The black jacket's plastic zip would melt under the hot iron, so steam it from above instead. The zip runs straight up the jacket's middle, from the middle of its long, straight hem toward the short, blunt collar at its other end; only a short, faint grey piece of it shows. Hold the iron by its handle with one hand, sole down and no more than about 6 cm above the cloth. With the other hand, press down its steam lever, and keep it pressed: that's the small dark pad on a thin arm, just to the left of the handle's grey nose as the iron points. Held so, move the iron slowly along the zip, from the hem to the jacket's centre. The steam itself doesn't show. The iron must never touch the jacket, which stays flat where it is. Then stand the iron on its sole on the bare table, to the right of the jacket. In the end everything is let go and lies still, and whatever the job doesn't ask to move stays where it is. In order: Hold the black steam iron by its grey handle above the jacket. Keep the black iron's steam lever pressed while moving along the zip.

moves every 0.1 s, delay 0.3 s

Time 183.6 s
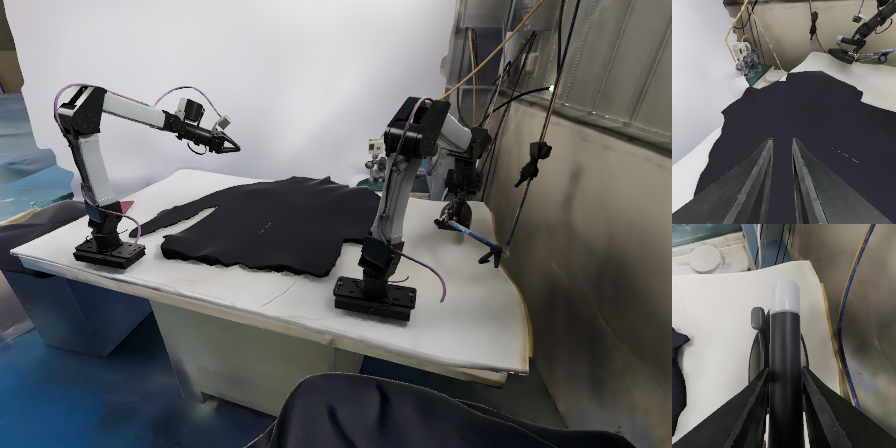C529 R601613497526581552591497458031 L412587547586543527529501404018

R498555488491500511490
R494543491492499509490
R493530495494499507490
R493518499497499505490
R494510499498499504490
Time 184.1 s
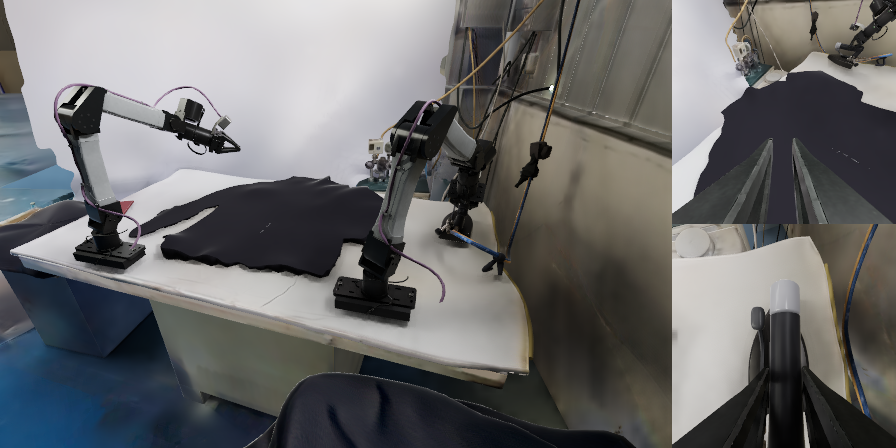C529 R603623494523584549591500458031 L412587547586543527529501404018

R494509499498499504490
R495509499498499504540 L500500500500500500540
R495508499498500504540 L500500500500500500540
R494510496497500504534 L500500500500500500540
R485528479488502509500 L500500499500500500532
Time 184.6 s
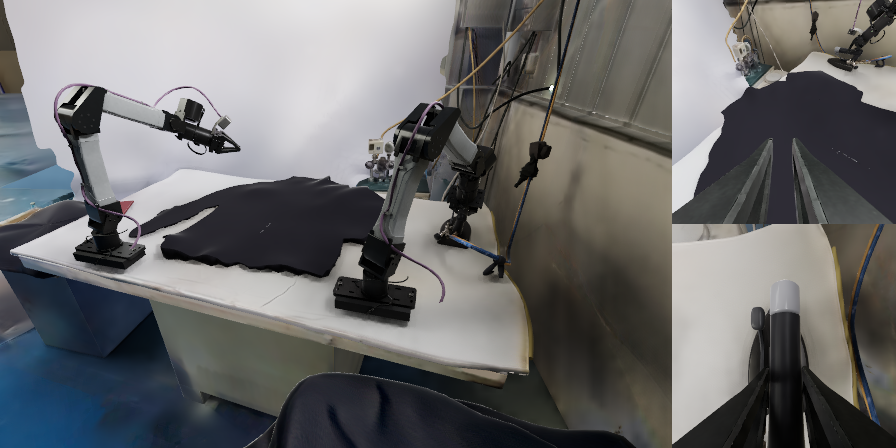C529 R603627494521586548591501458034 L412587547586543527529501404028

R479539471484503512500 L500500500500500500522
R479537471484503512500 L500500500500500500506
R479529468484503511500
R478522466484503511500
R476507464484503511500
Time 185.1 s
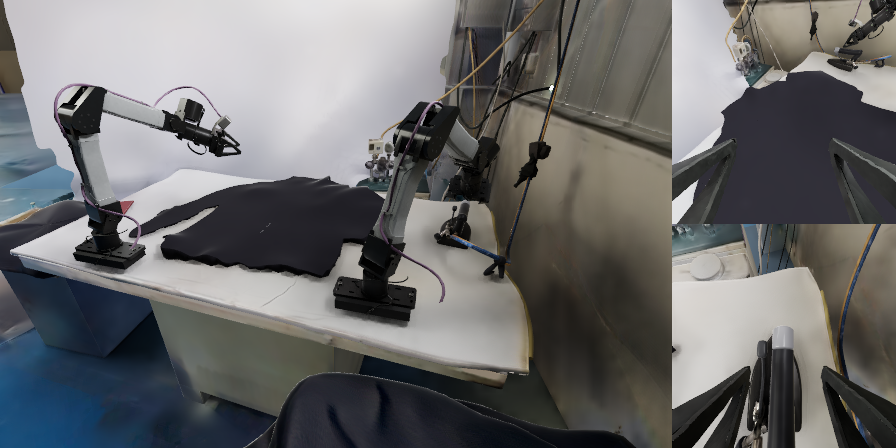C529 R607619500525578558592500461071 L412587547586543527529501404089

R476493463485502510500
R479496467486502510500
R482492470486502509500
R483494471485502510500
R482495471485502511500
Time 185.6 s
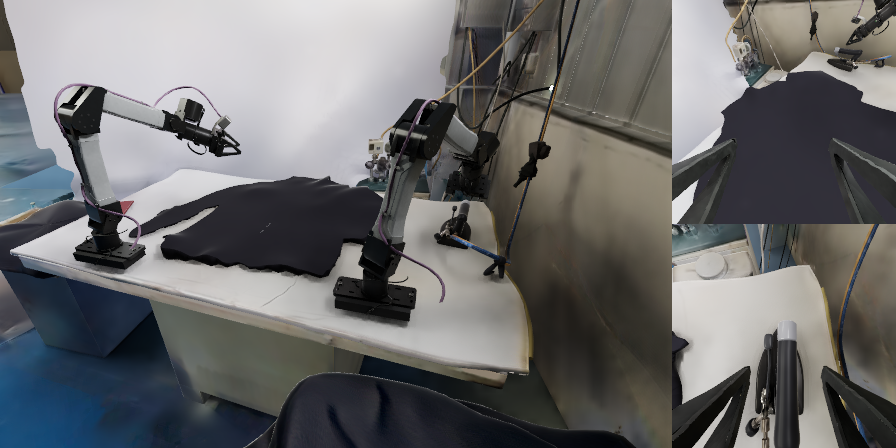C529 R604613498524579557592501460071 L412587547586543527529501404089

R482504472485502511500
R482507472485502511500
R482511472484502511500
R483511473485502511500
R484512474485502510500
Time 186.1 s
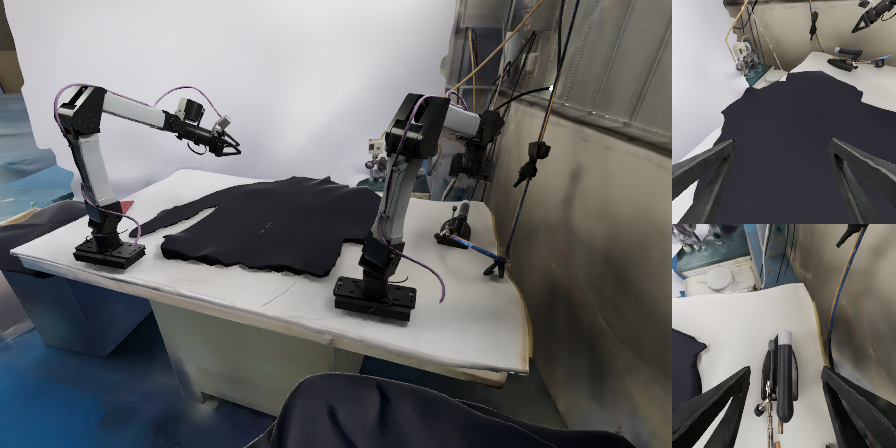C529 R604600497525578557592500460071 L412587547586543527529501404089

R484515474485502510500
R484516475486502510500
R485517475486502509500
R485517476486502509500
R486515476486502509500
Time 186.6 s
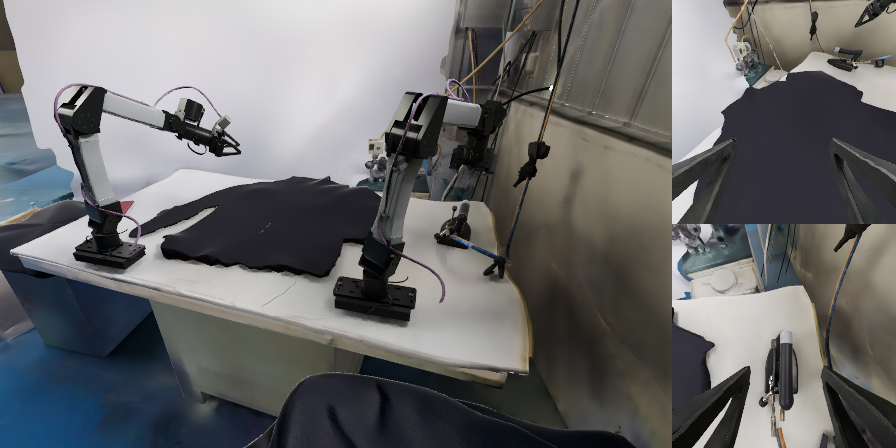C529 R604594497524579557592501460071 L412587547586543527529501404089

R487515477486502509500
R487520477486502509500
R486525476486502509500
R486529476486502510500
R486529476486502510500
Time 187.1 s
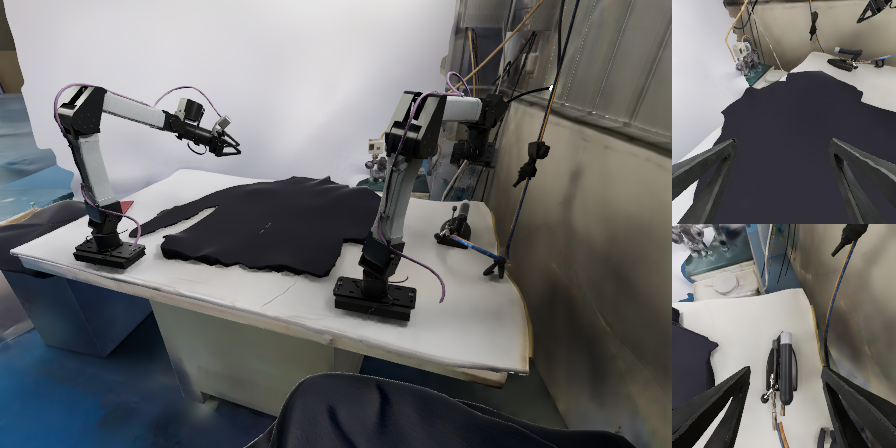C529 R604590497524579557592501460071 L412587547586543527529501404089

R486529476486502510500
R487527478486501509500
R489525481488501508500
R490522485490501507500
R492518489493500506500
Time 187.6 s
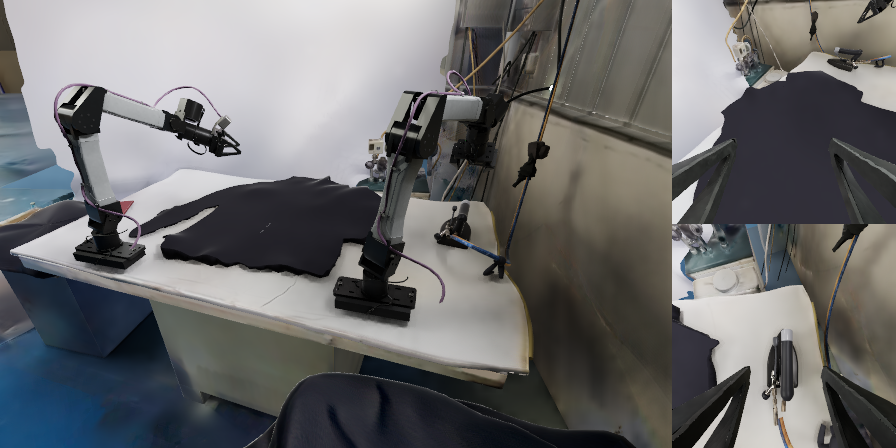C529 R603590495523581554591502459071 L412587547586543527529501404089

R494514493495500504500
R497509497497500503500
R499505500
R500502501
R500499502
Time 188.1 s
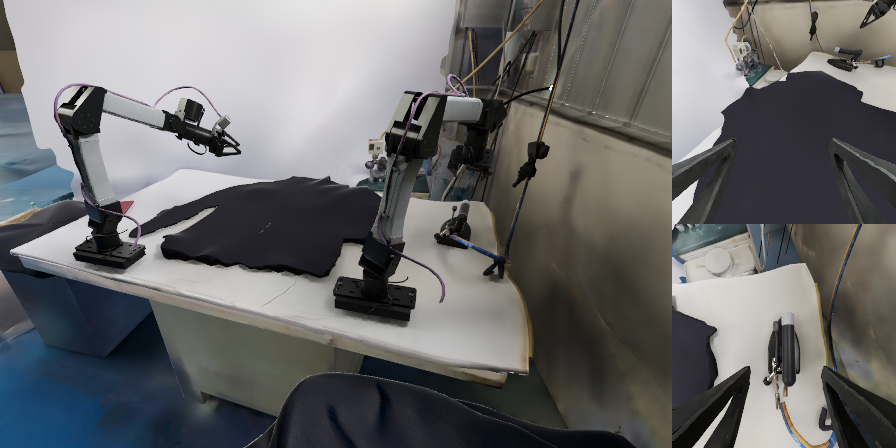C529 R600595491519586547591503458071 L412587547586543527529501404089

R501496502
R501496502
R501496502
R501496502
R501496502
R501496502
R501496502
R501497502
R501497502
R501497502
R500497501
R500497501
R500498501
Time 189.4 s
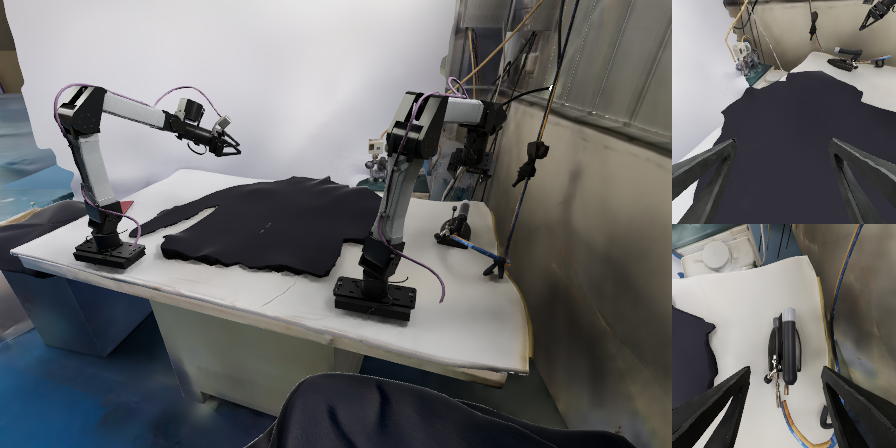C529 R600597490517587546591504458071 L412587547586543527529501404089

R500498501
hold
hold
hold
hold
hold
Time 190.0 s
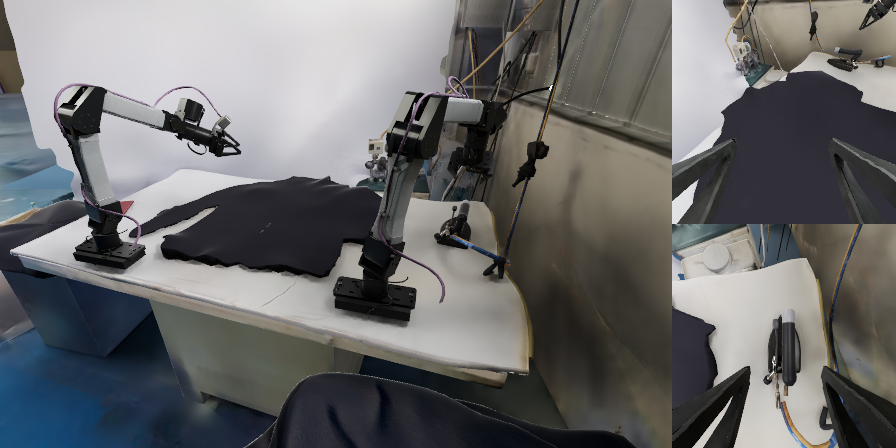C529 R600596491518587546591503458071 L412587547586543527529501404089

hold
hold
hold
hold
hold
